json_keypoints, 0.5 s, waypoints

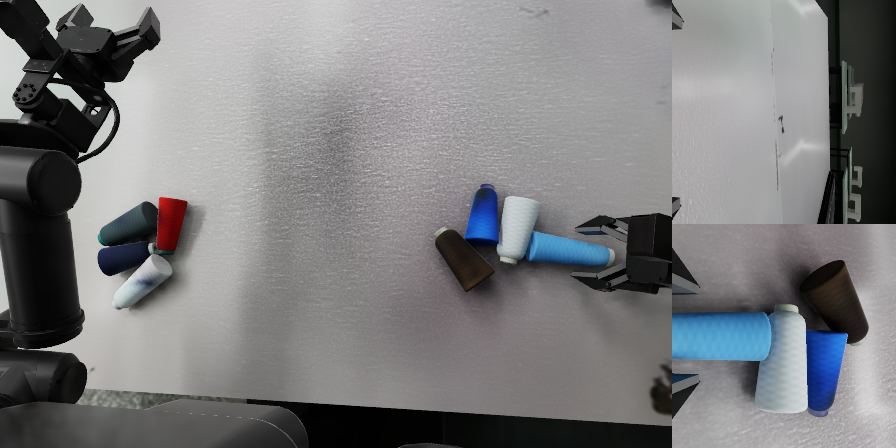R 208 -451 34, 8 58 -81, 99 -15 0, 60. L 560 214 203, 95 -16 -28, -16 -99 0, 107. Camera 150 -199 698, 16 17 -97, 1 -98 -17
{"right": {"points": [198.0, -520.7, 131.4, 168.7, -445.3, 34.1, 247.5, -457.3, 33.7]}, "left": {"points": [446.4, 232.6, 236.8, 549.5, 151.1, 203.1, 570.3, 276.0, 202.7]}}

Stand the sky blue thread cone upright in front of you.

{"right": {"points": [199.5, -514.6, 121.2, 170.8, -439.3, 24.0, 249.0, -451.2, 23.8]}}
